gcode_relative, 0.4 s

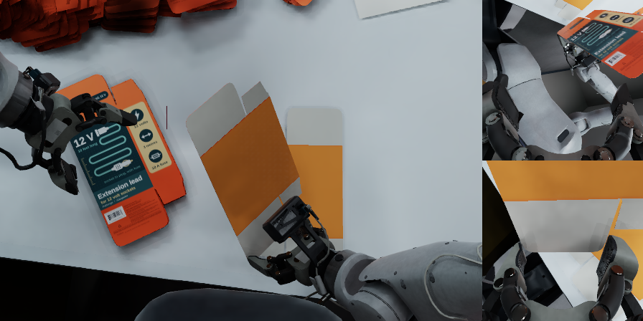R 281 -39 97, 28 71 -65, 75 -58 -31, 92. L 358 207 289, -24 -69 -68, 75 -58 33, 112. Camera 193 -2 1316, 17 2 -98, 13 -99 0

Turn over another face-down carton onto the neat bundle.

T1 G91 G1 X11.5 Y19.0 Z16.0 A14.3 B-14.8 C11.5 S82.1
T2 G91 G1 X-20.5 Y-70.6 Z53.2 A-14.7 B15.1 C10.0 S113.0
